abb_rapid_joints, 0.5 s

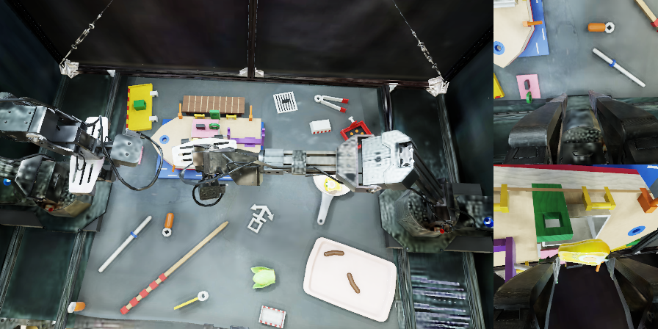R joints -3 38 -28 -33 64 -92, 134 120 119, 50 27 -82, -24 96 17, 47. L joints -1 -37 33 1 84 -1, 8 276 236, 0 -16 -99, -100 0 0, 23. Camera -208 -18 899, 35 2 -94, 6 -100 0
T_ROB_R: MoveAbsJ [-3.2,38.4,-28.0,-33.1,63.7,-91.8], vmax, fine, tool0;
T_ROB_R: g_MoveTo 47.3;
T_ROB_L: MoveAbsJ [-0.6,-37.2,32.5,0.5,83.9,-1.4], vmax, fine, tool0;
T_ROB_L: g_MoveTo 22.6;

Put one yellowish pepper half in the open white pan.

T_ROB_R: MoveAbsJ [-3.2,39.4,-27.5,-33.2,63.7,-91.7], vmax, fine, tool0;
T_ROB_R: g_MoveTo 36.1;
T_ROB_L: g_MoveTo 22.7;
